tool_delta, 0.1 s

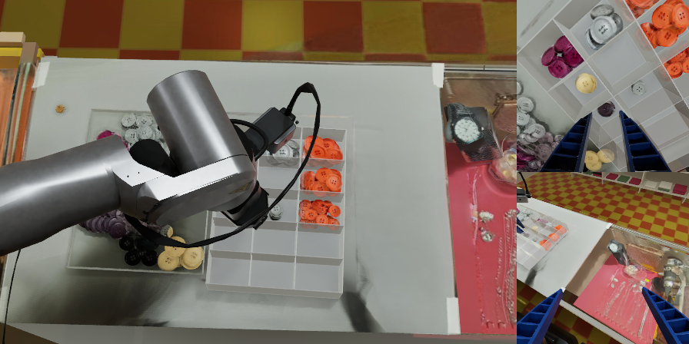R 420 665 141, -36 61 71, 89 1 45, 102. L -32 844 276, 9 99 10, 78 0 -63, 35. Camera 888, 0 93 36, 100 0 0

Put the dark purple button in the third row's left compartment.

L500500500500500500495
